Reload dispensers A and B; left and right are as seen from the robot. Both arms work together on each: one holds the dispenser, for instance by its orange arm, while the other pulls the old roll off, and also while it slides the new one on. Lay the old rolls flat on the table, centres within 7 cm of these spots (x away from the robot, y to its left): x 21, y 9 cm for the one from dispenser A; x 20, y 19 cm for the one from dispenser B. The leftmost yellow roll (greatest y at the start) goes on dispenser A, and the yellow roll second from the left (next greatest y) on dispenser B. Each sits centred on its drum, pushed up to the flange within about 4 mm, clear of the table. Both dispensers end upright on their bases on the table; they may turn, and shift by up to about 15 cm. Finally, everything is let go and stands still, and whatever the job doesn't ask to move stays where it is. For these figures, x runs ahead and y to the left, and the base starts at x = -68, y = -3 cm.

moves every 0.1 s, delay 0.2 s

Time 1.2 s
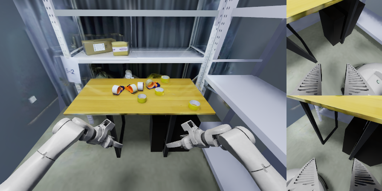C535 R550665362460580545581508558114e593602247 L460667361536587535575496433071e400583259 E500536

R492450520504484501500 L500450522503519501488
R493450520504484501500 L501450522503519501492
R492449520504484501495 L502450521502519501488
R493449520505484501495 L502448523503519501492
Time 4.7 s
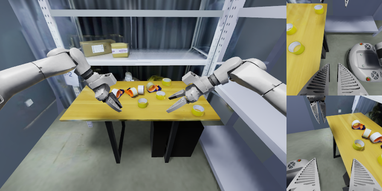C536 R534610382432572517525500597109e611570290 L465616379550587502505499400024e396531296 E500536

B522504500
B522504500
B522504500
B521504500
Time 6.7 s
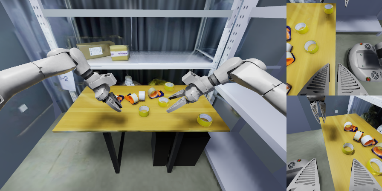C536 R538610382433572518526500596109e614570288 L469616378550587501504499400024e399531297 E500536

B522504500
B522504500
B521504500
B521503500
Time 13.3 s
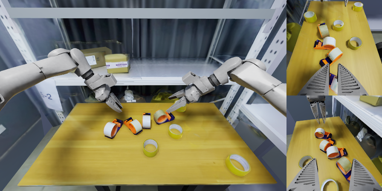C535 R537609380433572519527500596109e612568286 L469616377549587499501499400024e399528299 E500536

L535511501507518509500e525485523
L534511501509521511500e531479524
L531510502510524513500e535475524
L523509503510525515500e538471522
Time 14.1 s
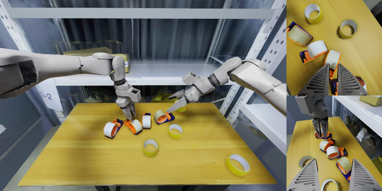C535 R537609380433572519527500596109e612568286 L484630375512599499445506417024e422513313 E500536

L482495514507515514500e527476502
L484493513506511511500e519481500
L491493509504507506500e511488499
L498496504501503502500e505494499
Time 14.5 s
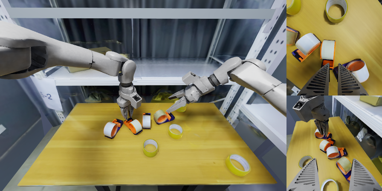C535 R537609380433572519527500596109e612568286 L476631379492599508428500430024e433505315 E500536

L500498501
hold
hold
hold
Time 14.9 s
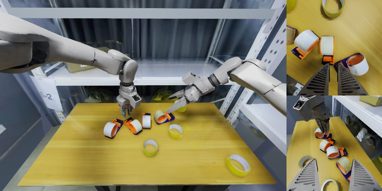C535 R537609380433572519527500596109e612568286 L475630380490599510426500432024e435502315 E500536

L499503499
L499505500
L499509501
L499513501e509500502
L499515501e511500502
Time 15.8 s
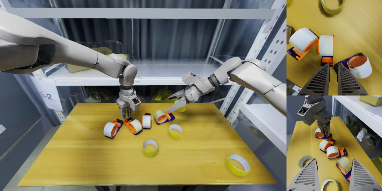C535 R537609380433572519527500596109e612568286 L475636381490599510427499432024e438504316 E500536

L498515501
L499514501e507505502
L499514501e508505502
L501513501
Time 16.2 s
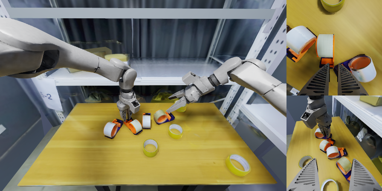C535 R537609380433572519527500596109e612568286 L473642382490599510426499433024e440507317 E500536

L500514501
L499515500
L499515500
L499515500
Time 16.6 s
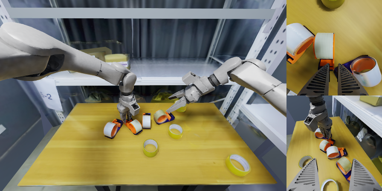C535 R537609380433572519527500596109e612568286 L474646383490599510426500433024e442510318 E500536

L499514500
L499510500
L499508499
L500505500500501500476
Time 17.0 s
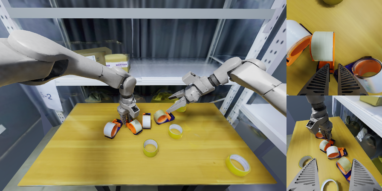C535 R537609380433572519527500596109e612568286 L473651383490599510426499433024e443513319 E500536

L500503500500501500476
L500502500500500500495
hold
hold
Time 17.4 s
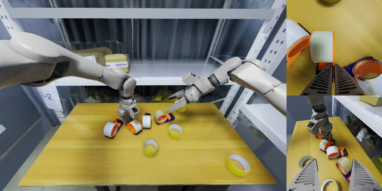C535 R537609380433572519527500596109e612568286 L473651383490599510426499433004e442513319 E500536

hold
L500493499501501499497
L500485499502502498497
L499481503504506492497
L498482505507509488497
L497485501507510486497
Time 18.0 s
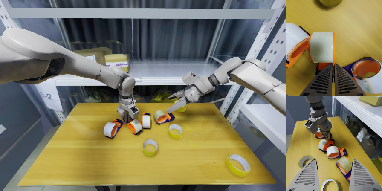C535 R537609380433572519527500596109e612568286 L474648383496599513423505437003e437510317 E500536

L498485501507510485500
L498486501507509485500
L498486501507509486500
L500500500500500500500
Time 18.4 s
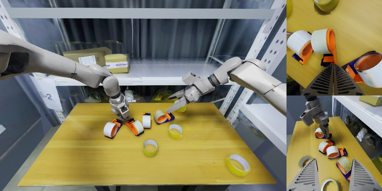C535 R537609380433572519527500596109e612568286 L473643384519596522418527450000e423506312 E500536

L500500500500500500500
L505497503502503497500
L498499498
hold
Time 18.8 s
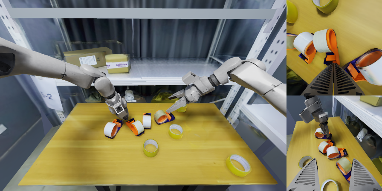C535 R537609380433572519527500596109e612568286 L474642384524594523417532454000e418506310 E500536

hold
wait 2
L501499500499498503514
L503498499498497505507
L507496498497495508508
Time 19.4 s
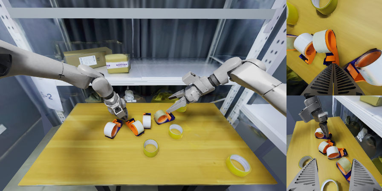C535 R537609380433572519527500596109e612568286 L473642383522595522417531453002e419506310 E500536

L508496496495493511500
L509496496495492512510
L508496497495492512508
L507498496495493511510
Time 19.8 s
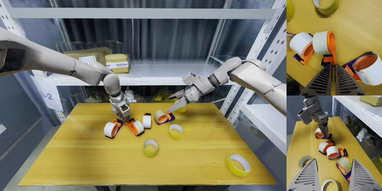C535 R537609380433572519527500596109e612568286 L475640382507598517419516444012e427504313 E500536

L507501496495494510507
L505506498497496507506
L504511499498498504500
L502514499
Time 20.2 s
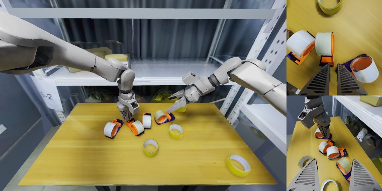C535 R537609380433572519527500596109e612568286 L477640381492599512422502437022e439505317 E500536

L501515499
L501515499
L500515499
L499515499
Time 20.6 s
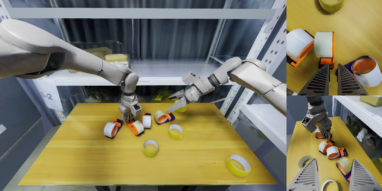C535 R537609380433572519527500596109e612568286 L477645382491599511423500436023e443508318 E500536

L499515499
L500512499
L500509499
L500505499500500500477
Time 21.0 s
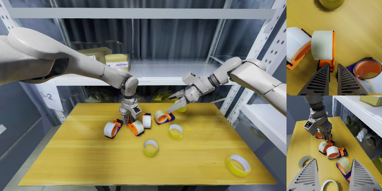C535 R537609380433572519527500596109e612568286 L476650382491599511423500436023e444511319 E500536

L500503498500500500477
L499502498500500500494
L499501498
L499501498
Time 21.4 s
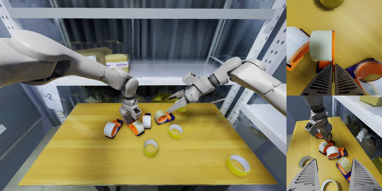C535 R537608380433572519527500596109e612568286 L477651382491599511423500436004e444512319 E500536

L499502498
L497496498
L494490497501501499497
L492486504504505493497
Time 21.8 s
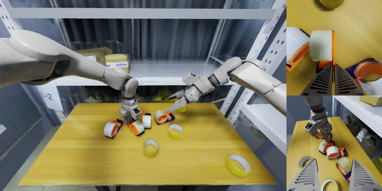C535 R537608380433572519527500596109e612568286 L476651382491599511423500436003e441511318 E500536

L490485512506508488497
L492485507506509486497
L496486503506509485497
L498486501507509485497
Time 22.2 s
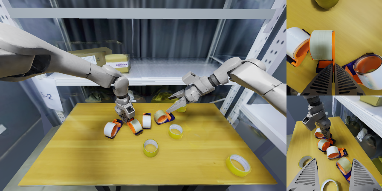C535 R537609380433572519527500596109e612568286 L473646384506598518418515445003e430508315 E500536

L498486501507509486497
L499485500506509485497
L498486500506509485497
L496487501506509486497
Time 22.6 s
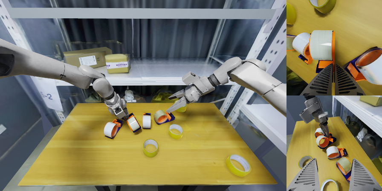C535 R537609380433572519527500596109e612568286 L474641384530592524416538460003e416507309 E500536

L497487501506509486497
L497489499506509486497
L497489499506509486497
L497489499506509486497
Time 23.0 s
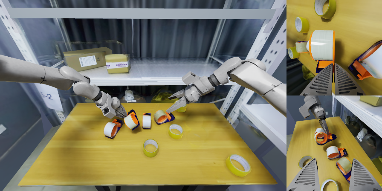C535 R537609380433572519527500596109e612568286 L473635385551581527421557477003e408510304 E500536

L498490499506509486497
L498491499506509486497
L498491499506509486497
L499494499504507489497
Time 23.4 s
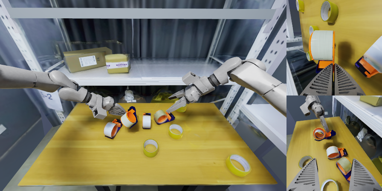C535 R537609380433572519527500596109e612568286 L473629385570566526433574494003e407517305 E500536

L499498499502505492497
L501500499501503496497
L501501499
L502499500
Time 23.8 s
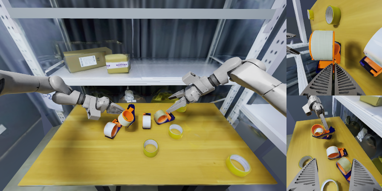C535 R537609380433572519527500596109e612568286 L472627385580556523442582502003e410523308 E500536

L501499501
L501499501
hold
hold
hold
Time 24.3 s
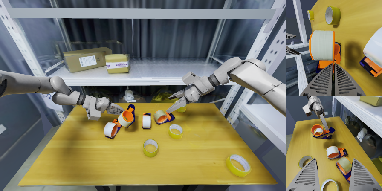C535 R537609380433572519527500596109e611569286 L472627385580556523442582503003e410523308 E500536

hold
R487503499500498502500e496502503
R452510496501492506500e488506507
R411514489503487511500e479511512
R385509483505485515500e472512515
R382502476504486517500e471511515
R400495477503490515500e474508513
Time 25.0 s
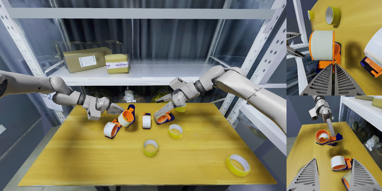C535 R506615375422562510512500599109e605572289 L472627385580556523442582503003e410523308 E500536

R436492485502494510500e483504509
R472494493501498505500e492501504
R493496500
hold
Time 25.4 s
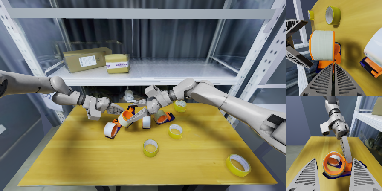C535 R478614369413549503503499600109e598574293 L472627385580556523442582503003e410523308 E500536

hold
hold
R499502498501498500496
R499504498502497500500
R499509498504495500494
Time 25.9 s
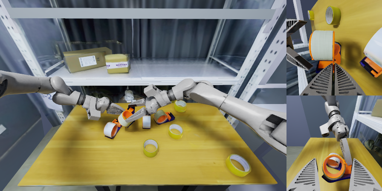C535 R478614368413549503502498600107e597575293 L472627385580556523442582503003e410523308 E500536

R499512498505494499500
R496512499504496499500
R494510500
R493511500
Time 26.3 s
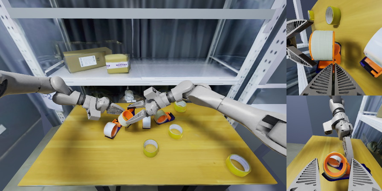C535 R477618368413549500496493600101e596576294 L472627385580556523442582503003e410523308 E500536

R494513500
R495510500
R496508500
R498505500500499500460
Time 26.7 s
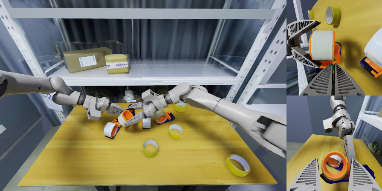C535 R474621368413549500496492600101e594577294 L472627385580556523442582503003e410523308 E500536

R500504499500499500460
R500503499500500499474
R500503499500500499475
R501503499500500499475
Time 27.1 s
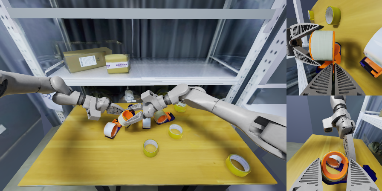C535 R474622368413549500495492600086e593577294 L472627385580556523442582503003e410523308 E500536

R508494499
R514485499
R518477500
R519473500
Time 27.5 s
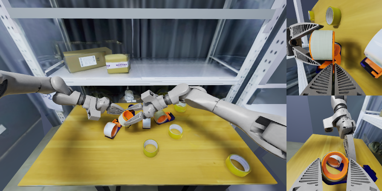C535 R476620368413550499495492600086e595576294 L473627385580555522443582503004e410523308 E500536

R516479500499499506490 L499500502
R512486501499499512490 L499500502
R510498502498498517490
R511504501497498519490
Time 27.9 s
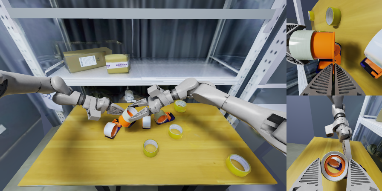C535 R482612368410543498494492600086e597576293 L472627385580556522442582502003e410523308 E500536

R509505502497499514490
R508505502498499508490
R509493502499500504490
R510484501e516490500
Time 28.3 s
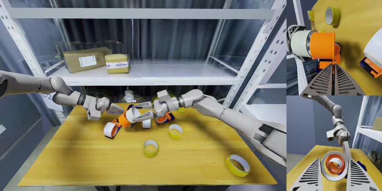C535 R486614368403525494492494600086e595580290 L472627385580556523442582503003e410523308 E500536

R515475488499503494490e546479488
R521469479500505488490
R525467467498506484490
R526471462497507482490
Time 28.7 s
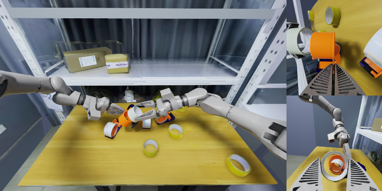C535 R491606363405531497495496600086e604574287 L472628385580556523442582502003e410523308 E500536

R521476469498506485490
R517483477499504489490
R509490489500502494490
R504495498
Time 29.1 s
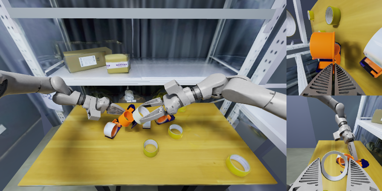C535 R498597350413549502503500600086e620563279 L472627385580556523442582503003e410523308 E500536

R500496501
R500497501
R500497501
R499497501
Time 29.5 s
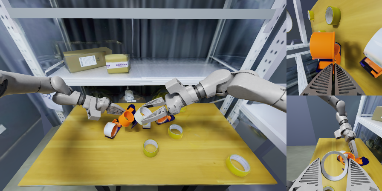C535 R500597349414551503503500600086e622560278 L472627385580556523442582503003e410523308 E500536

R499497500
R500498500
hold
hold
hold
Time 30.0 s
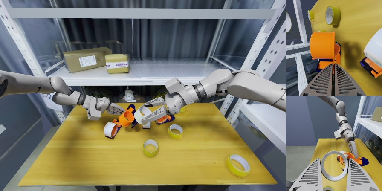C535 R499596350414551503503500600086e621561280 L472627385580556523442582503003e410523308 E500536

R496508498499499499490e496502504
R485530492497496494490e486508515
R472558483496492487490e473513528
R463574475497489481490e460513538
R463580471500486477490e452509543
R472577474505485474490e448503543
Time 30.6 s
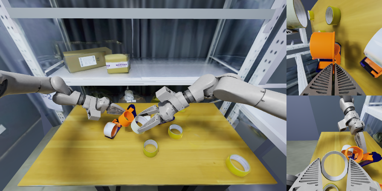C535 R491618343424565492495506600086e613563288 L472627385580556523442582503003e410523308 E500536

R484565483508485474490e449497538
R493547493509488479490e457493529
R497526500508492487490e473494518
R498509503505497494490e488497507
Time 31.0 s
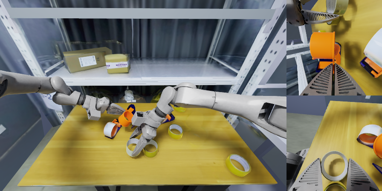C535 R486647335454588486478504597086e596565301 L472627385580556523442582503003e410523308 E500536

R500502502
R501502501
hold
hold
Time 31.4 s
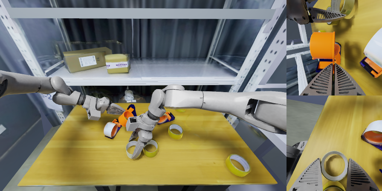C535 R485649335458590488475501597086e591563305 L472627385580556523442582503003e410523308 E500536

R501502501
hold
hold
hold
